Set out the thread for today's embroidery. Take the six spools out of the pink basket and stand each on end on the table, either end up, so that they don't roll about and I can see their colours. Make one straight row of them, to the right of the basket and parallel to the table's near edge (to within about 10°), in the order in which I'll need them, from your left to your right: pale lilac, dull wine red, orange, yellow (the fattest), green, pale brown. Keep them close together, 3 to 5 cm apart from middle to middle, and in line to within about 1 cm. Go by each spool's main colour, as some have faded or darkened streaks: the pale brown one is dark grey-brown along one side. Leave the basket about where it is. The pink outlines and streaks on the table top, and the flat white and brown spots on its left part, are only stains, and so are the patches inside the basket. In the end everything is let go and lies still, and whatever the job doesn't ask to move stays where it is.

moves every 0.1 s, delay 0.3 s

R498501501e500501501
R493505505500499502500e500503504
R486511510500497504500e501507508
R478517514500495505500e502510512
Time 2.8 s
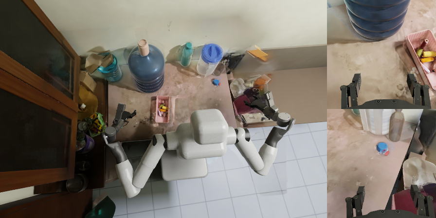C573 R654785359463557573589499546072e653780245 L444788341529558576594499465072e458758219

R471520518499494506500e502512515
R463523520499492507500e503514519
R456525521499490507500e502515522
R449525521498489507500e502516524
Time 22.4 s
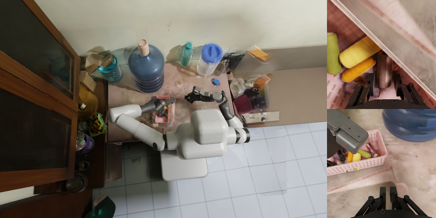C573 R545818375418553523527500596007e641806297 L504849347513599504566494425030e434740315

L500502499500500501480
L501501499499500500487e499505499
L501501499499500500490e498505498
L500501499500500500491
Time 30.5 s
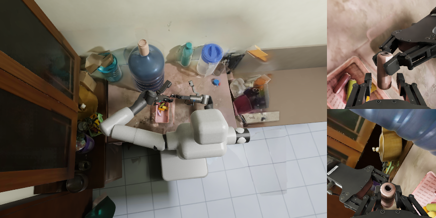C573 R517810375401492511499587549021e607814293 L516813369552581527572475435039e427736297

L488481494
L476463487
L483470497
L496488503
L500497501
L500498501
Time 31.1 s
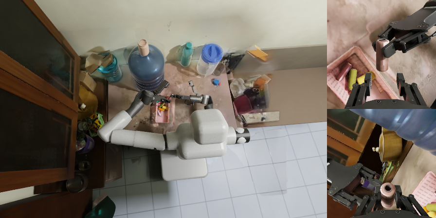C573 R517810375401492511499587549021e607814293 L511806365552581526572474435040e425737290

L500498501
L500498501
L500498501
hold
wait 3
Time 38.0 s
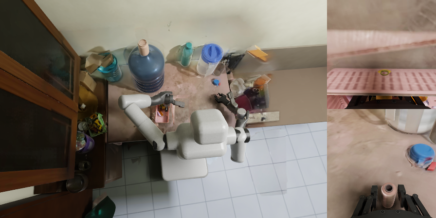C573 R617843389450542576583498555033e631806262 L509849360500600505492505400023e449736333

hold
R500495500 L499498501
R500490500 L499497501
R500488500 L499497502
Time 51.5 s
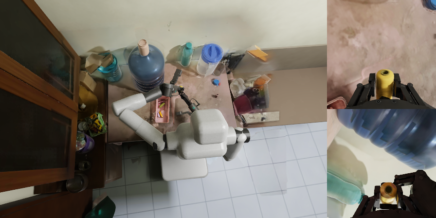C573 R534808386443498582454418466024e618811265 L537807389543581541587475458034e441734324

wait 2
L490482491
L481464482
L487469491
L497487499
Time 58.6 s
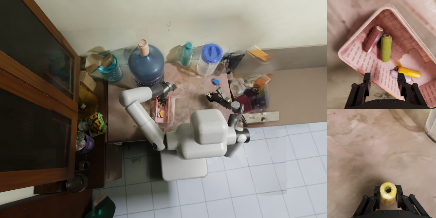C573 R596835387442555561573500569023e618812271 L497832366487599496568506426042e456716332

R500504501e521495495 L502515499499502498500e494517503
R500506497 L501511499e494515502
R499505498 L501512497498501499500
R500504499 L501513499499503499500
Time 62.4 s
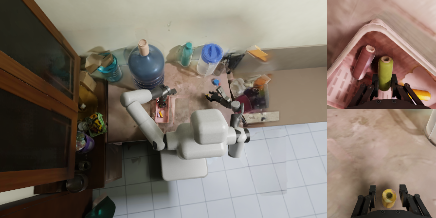C573 R596833387442555560572500569038e628810269 L497848365490599493561500420018e454730336

R501495501e506498499 L500499501
R501495501e507498500
R501497500
R500497500 L500499500
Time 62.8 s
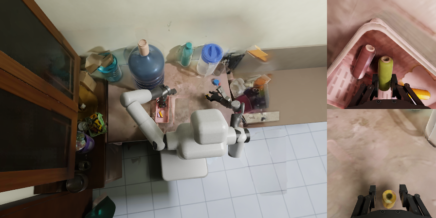C573 R596832387442555561572500569038e629810270 L497848365490599493561500420018e454730335

R500498500
hold
hold
hold
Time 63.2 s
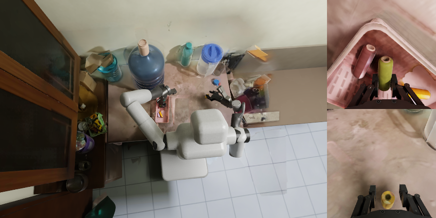C573 R596830388442555561572500569038e630809270 L497847365490599493561500420018e454730335

L500494500
L500488500
L500485501
L500489500
L500489500
L500487500
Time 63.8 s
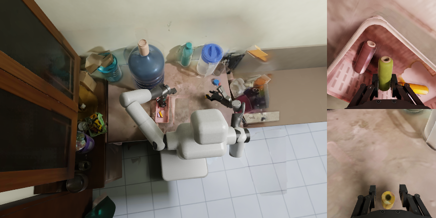C573 R596830388442554561572500569038e630809270 L497844365490599493561500421018e453728335

L501485501
L501489501
L500489501
L500487500
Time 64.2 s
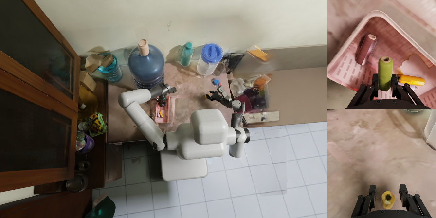C573 R596830388442554561572500569038e630809270 L497839365490599493561500421018e452725333

L501485500e502484496
L501489500e504485497
R494499499502498501500 L501495502502503498490
R488499498503496503500 L504500503503506496490
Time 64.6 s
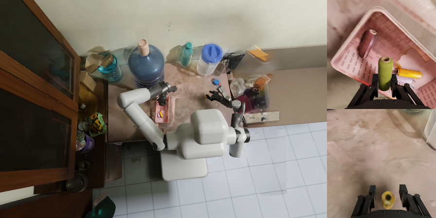C573 R596830388442554561572500569038e630809270 L497834365491599493561500421018e451723331

R485501497503495504500 L505501502503506495490
R485501496503494503500 L506500502503506495490
R485501496503494503500e503499499 L506500503503506495490
R485500497503495503500 L506500503503506495490
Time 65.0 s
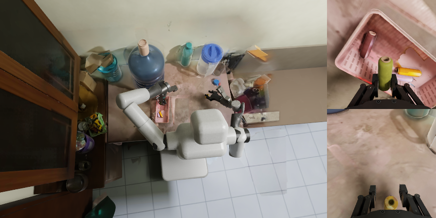C573 R593829388439551560570499572038e630809270 L498832366494600496556500417018e451720330

R486502497503495503500 L505501502503506496490
R485501497504495504500 L504501502503506496490
R491501498502497502500 L502501501501504497490
R491500498501497502500 L502501501502504497490e491509494
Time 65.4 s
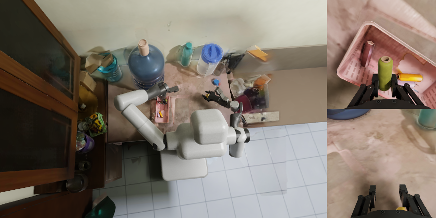C573 R587829387432545558564498577038e630809270 L501832368501600501548500413018e448720327

R487499498503495503500 L504501503503505496490e489511493
R484499498504494504500e504499503 L507502500502506495490
R485499497503495503500e505499503 L507501501503507495490
R486500497503495502500 L505501501503506495490
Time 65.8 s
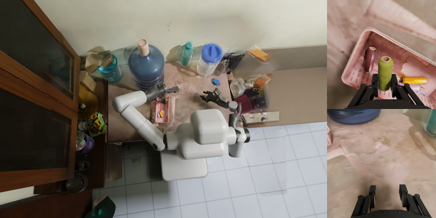C573 R582828386427540555559497581038e629809270 L502832369506600505542502409018e446721325

R485499498504495503500 L504501502503506495490e489512492
R485499498504495504500 L505501502502506496490e489515492
R485499498504494504500 L508502500502506495490
R491500499502497502500 L505501500502504497490
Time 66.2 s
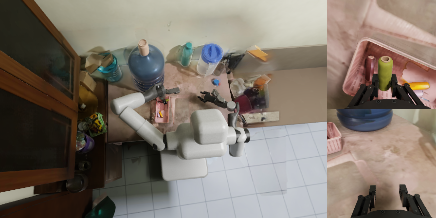C573 R576828384421534551553495585038e630810271 L505832370514599508533503406018e443723323

R491500499502497502500e506499504 L503502500501503497490
R487499498503495503500e506499506 L504502501502505496490e493510494
R485500498503495503500 L504502502503506495490e492512493
R485499498504495503500 L507502501502506494490
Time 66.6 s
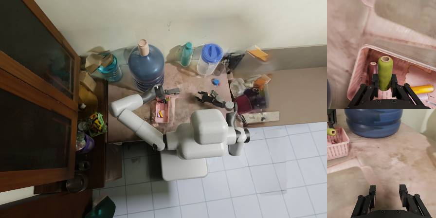C573 R571827384417528548548493587038e629810273 L507832371520597511526505404018e440727321

R491499498502497502500 L504502500501504497490
R491499499502497502500 L502502501501504498490
R487499498503495503500e504500508 L504502501502505496490
R484499498504494504500e505500510 L504502502503506495490e494511494
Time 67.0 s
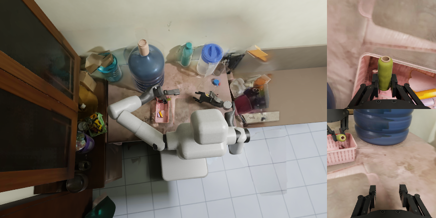C573 R566827383413522544542490590038e630810275 L509832372528595512518507402018e438730319

R485500498504495503500 L504503501503506496490e494512494
R491500499502497502500 L503502500501503497490
R491499498502497502500 L504501500501504497490
R488498498503495503500 L505501503503506496490
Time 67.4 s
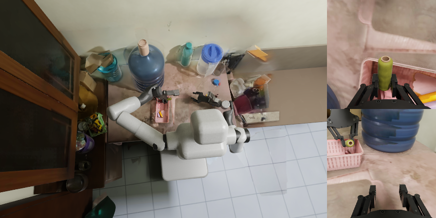C573 R561826382409517539537488592038e631811278 L511832374534593513511511401018e436731317

R484498498504494503500e503500512 L505502502503506495490
R485499499504495503500e504500512 L504503501502506495490
R476484496505493504500 L514487507503509494490
R467468494507490506500 L525471514505511492490
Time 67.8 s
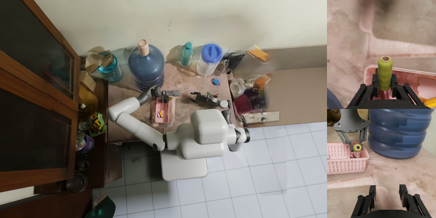C573 R557826381407512534532485594038e630811281 L513831375540591514504514401018e436733317

R463458494508489507500 L532460521507513491490
R464459494508489507500e495500525 L531460521507513491490
R478475496505494504500e500499517 L518476513505507495490
R493494499 L505493505
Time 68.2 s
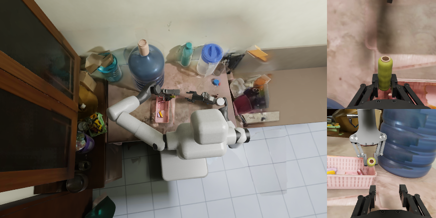C573 R546818379403503523522479595038e629812287 L521824378551585512492519402018e436732317

hold
hold
hold
R491502504500500501500e494501505
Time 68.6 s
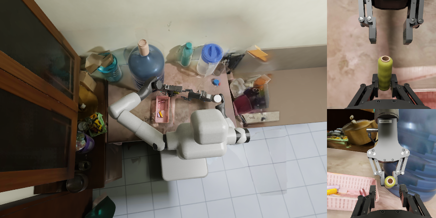C573 R539809378401497516516475595038e627812293 L527816382557581512485525404018e438731320

R474502510500499502500e483503514
R469500510e480503517
R483498506e489501509
R496499502
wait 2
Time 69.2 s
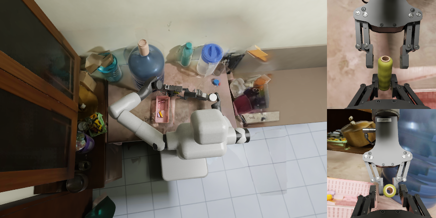C573 R530810381401496515516475596038e623813296 L527816382557581512485525404018e438731320

hold
R500499501501500501471
R500499501501500501471
R500500500500500500482
R500500500500500500492
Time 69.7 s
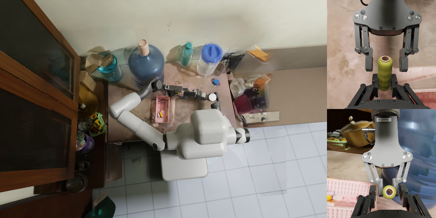C573 R530810381401495515516475595033e623813297 L527816382557581512485525404018e438731320

R500500500500500500492
R500500500500500500492
hold
hold
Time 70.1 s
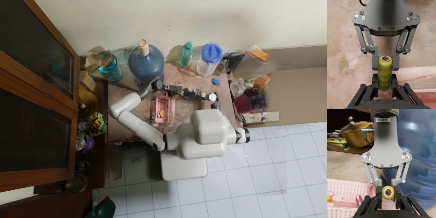C573 R530810382401495515516475595018e622813297 L527816382557581512485525404018e438731320

hold
hold
L500500500500500500521
L500500500500500500521
L500500500500500500515
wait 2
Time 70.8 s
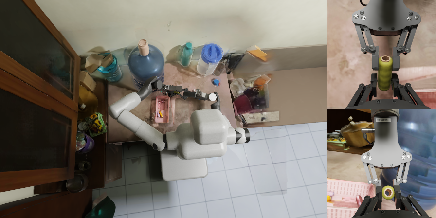C573 R530810382401495515516475595018e622813297 L527816382557581512485525404028e438731320

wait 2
L487482497
L474464494
L482472499
L495489501
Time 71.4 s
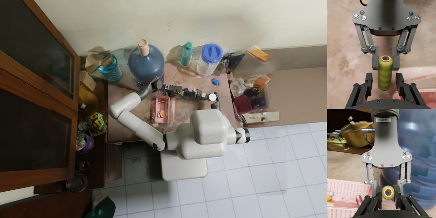C573 R530810382401495515516475595018e622813297 L526815382557581511484525404037e438731319

hold
hold
hold
hold
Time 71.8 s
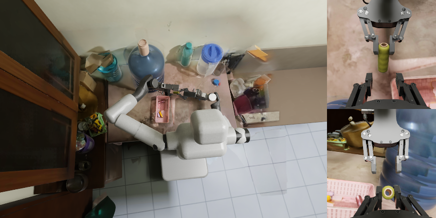C573 R530810382401495515516475595018e623813297 L521807381557581512485525404037e435729313

R505503501499500498490e504499500
R519511504497501494490e515497501
R539521509495502487490e530492503
R558526512492502482490e542486504
R572525514490503479490e550480505
R582519514490505476490e555472504
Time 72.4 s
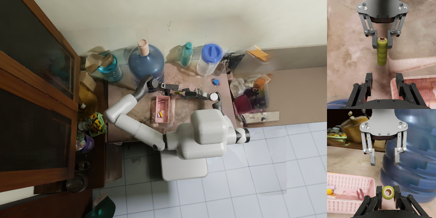C573 R535813383401502516515477596018e627811297 L521807381557581512485525404037e434729313

R587510511489507475490e556466503
R587500507489507476490e553460502
R581491504490507477490e548457501
R571485502491508480490e540457500
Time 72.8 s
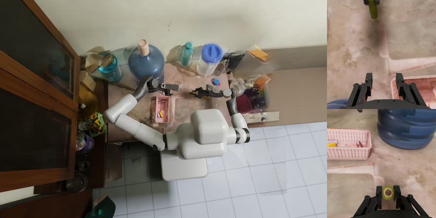C573 R566824387409536518515489598018e647802299 L521807381557581512485525404037e434729313

R557482500493507484490e531462499
R542485498495505487490e522470499
R524489499498503492490e512481499
R508495499e505492499
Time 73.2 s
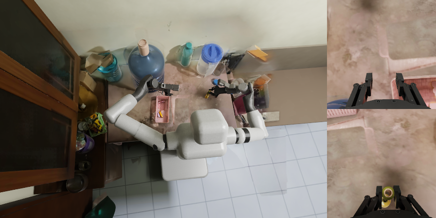C573 R598820388426565519524499597018e665786299 L521807381557581512485525404037e434729313

hold
hold
hold
hold
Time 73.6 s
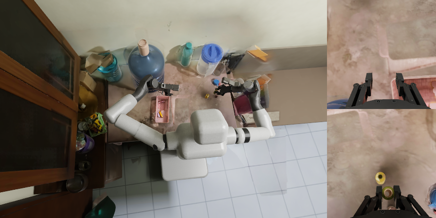C573 R607817387434572520528499596018e671779298 L521807381557581512485525404037e434729313

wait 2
L501501500499499500500e501500501
L502505498498496500500e501500501
L503510495496492502500e501499502
L501517490494489504500e502498502
L499522485492488506500e502497503
L495526479491486508500e502497503
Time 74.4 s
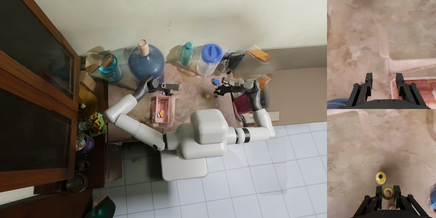C573 R607817387434572520528499596018e671778298 L521808381556582513489523403037e434728313

L490529474491486511500e502497503
L483530467490487514500e502497503
L478529462490488516500e503496503
L474526459490490517500e503496503
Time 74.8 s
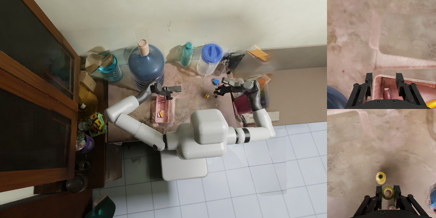C573 R607817387434572520528500596018e671778298 L519817375545588515508513401037e435727314

L471522458491493517500e502497502
L471517461492495517500e502497502
L473511465493497515500e502497502
L479507473495499511500e501497501
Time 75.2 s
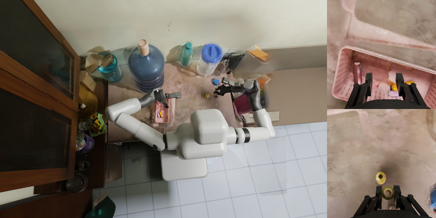C573 R607817387434572520528500596018e671778298 L508828360520598508523503403037e436726315

L488504483497499506500e501498500
L495502493499500503500e501499501
L498501498
hold
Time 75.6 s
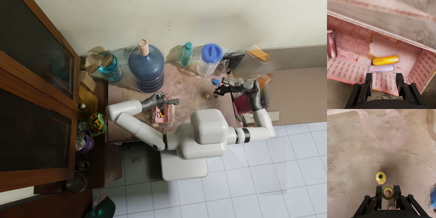C573 R607817387434572520528500596018e671778298 L498832348502600501528500404037e437725315

hold
hold
R500506501 L500505499500499500533
R500512501 L500509499500498499533
R500516500e505492500 L501511498499498498521
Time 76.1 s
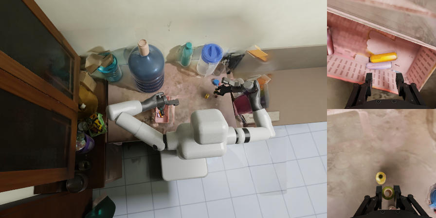C573 R607817387434572520528500596018e671778298 L498832347500600500527500404037e437725315

R500516499e507488500 L500511499500497498505
R502517499 L499511499500497498500
R500515500 L500511498
R500511501 L499509499500498499500
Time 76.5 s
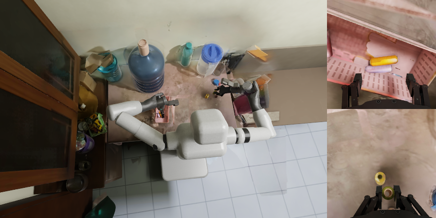C573 R607821387434572520528499596018e671778298 L498835347501600501529501404069e436727316

R499511500e503494502 L500509498
R499514500e504493503 L500510498500498499500
R501515500 L500512499500497498500e496512497
R500514501 L500512499500497498500e496513497
